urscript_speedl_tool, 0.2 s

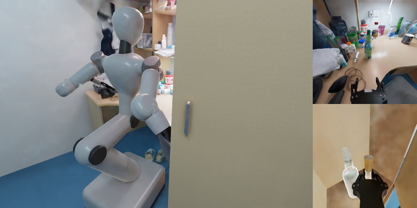R 395 534 527, 100 5 -3, -3 0 -100, 22. L -431 456 1481, 68 58 45, 55 1 -84, 69. Camera 769, 0 39 92, 100 0 0

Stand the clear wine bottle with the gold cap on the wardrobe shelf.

speedl(in_tool([-0.019, 0.009, 0.043, -0.01, -0.06, 0.01]), a=5) # right
rq_move(255) # right
speedl(in_tool([0.000, 0.000, 0.000, 0.00, 0.00, 0.00]), a=5) # left
rq_move(0) # left
